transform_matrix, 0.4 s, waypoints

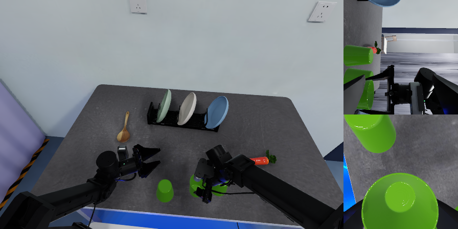R 228 -84 92, 7 45 -89, 96 -27 -6, 73. L 280 85 190, 45 -89 -1, 3 0 100, 83. Camera -66 15 798, 69 4 -72, 8 -100 2
right matrix: 0.265 0.962 0.074 0.228 0.852 -0.269 0.448 -0.084 0.451 -0.056 -0.891 0.092; gripper: 0.073
left matrix: 0.894 0.026 0.447 0.280 0.447 0.000 -0.895 0.085 -0.024 1.000 -0.011 0.190; gripper: 0.083

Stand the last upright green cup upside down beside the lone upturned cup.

right matrix: 0.709 0.705 0.010 0.256 0.423 -0.436 0.795 -0.057 0.565 -0.559 -0.607 0.134; gripper: 0.056
left matrix: 0.894 0.024 0.447 0.280 0.447 -0.002 -0.894 0.085 -0.021 1.000 -0.013 0.190; gripper: 0.082
